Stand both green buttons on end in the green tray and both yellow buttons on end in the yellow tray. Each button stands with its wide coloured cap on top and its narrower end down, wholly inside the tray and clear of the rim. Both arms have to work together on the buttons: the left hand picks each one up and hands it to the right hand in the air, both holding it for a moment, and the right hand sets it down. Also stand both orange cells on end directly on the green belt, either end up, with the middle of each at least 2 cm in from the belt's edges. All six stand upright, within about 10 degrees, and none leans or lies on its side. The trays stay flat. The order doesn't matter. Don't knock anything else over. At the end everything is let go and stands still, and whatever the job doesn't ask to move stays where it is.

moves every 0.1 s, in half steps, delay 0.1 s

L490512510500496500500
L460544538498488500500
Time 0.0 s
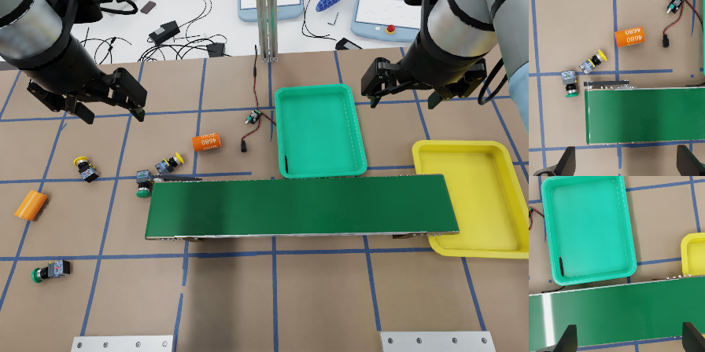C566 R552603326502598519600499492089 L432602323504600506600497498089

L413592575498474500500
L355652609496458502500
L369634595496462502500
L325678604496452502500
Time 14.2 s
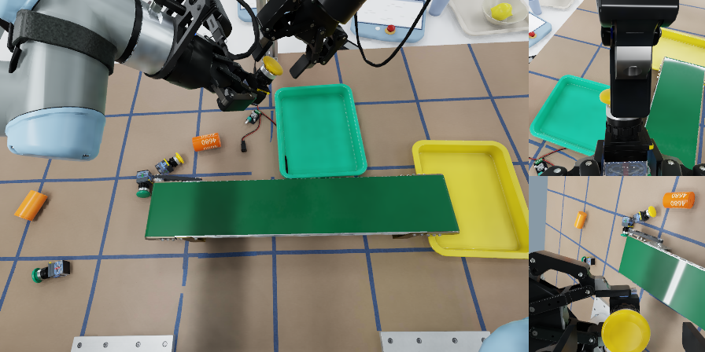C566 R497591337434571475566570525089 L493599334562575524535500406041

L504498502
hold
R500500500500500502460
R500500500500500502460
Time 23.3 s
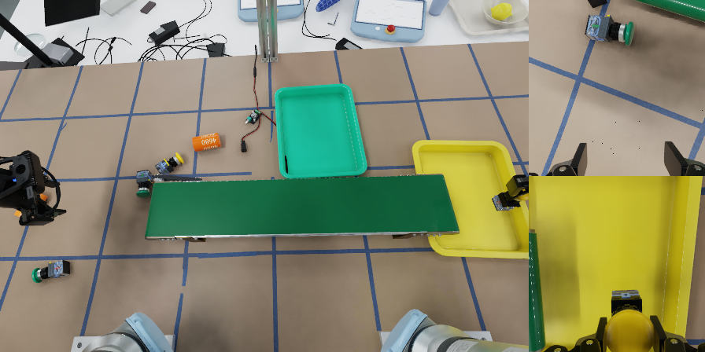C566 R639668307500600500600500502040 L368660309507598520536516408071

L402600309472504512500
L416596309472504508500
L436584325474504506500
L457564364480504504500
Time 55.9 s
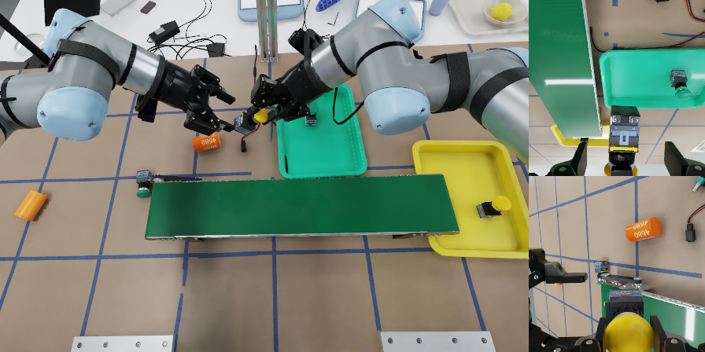C566 R488630343429571499571571501040 L478629343570572501499500600071

R522508510502502496490
R584532537508504486490
R679568568516508472490
R793604593522512454490
R761590578520510458490
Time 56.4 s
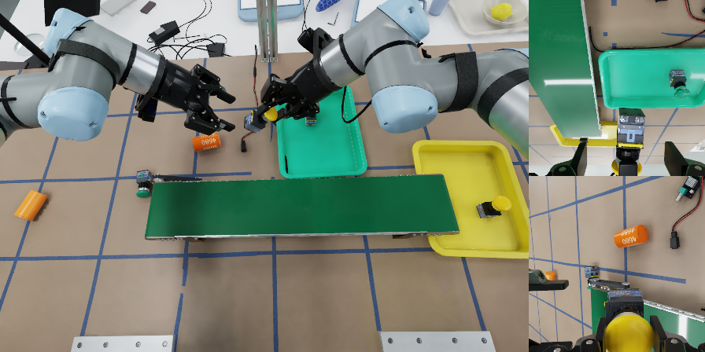C566 R497634347433574502574567502040 L478629343570572501499500600071

R700566554514508468490
R766580546514506458490
R706560530510504466490
R818588521508506450490
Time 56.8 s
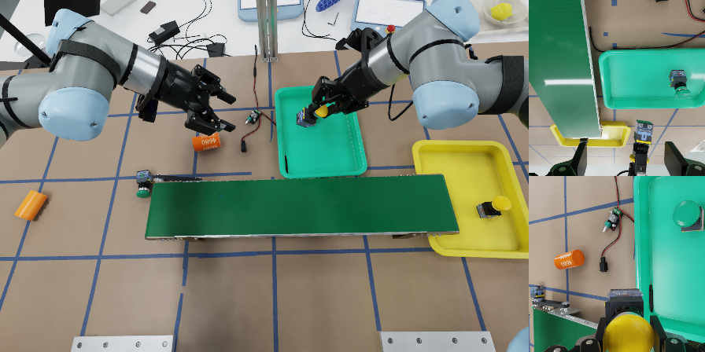C566 R527644355446584510584554503040 L478629343570572501499500600071

R756568510506504460490
R698550502504504470490
R772564478500502458490
R714548478498502466490
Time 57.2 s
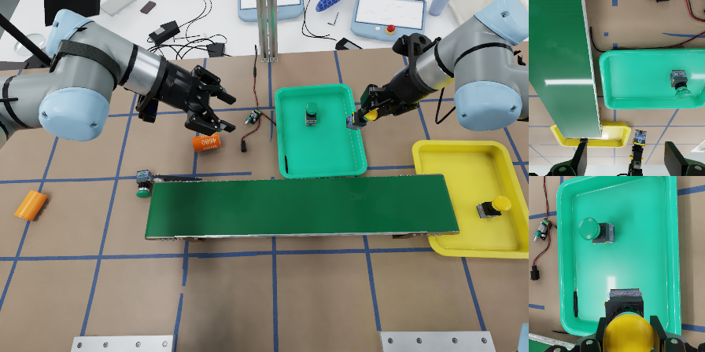C566 R558653357461591513592539503040 L478630343570572500499501600071

R812566443492500452490
R746550450492500462490
R803558413486500454490
R729542426488500466490
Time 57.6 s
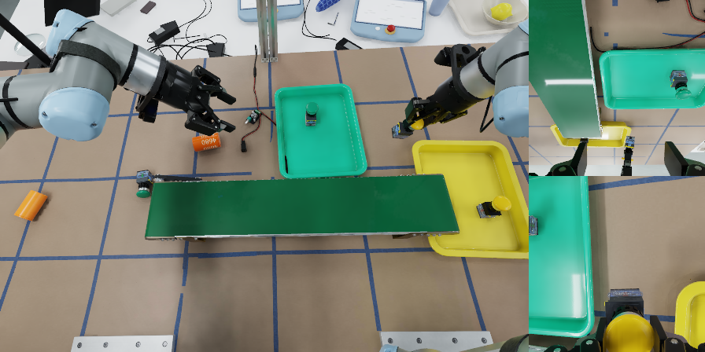C566 R589660353477597511597523502040 L478630343570572500499501600071

R757542398484498462490
R689528418486498474490
R691526406484498474490
R655520417486498478490
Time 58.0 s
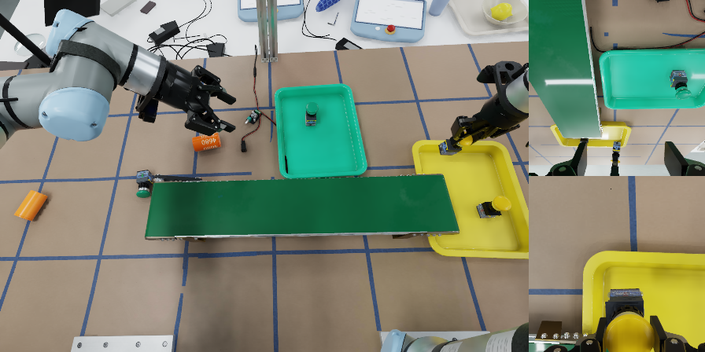C566 R615665344491599506600509501040 L478630343570572500499501600071

R613514437490500484490
R572508457494500490490
R540504478496500494490
R520500488
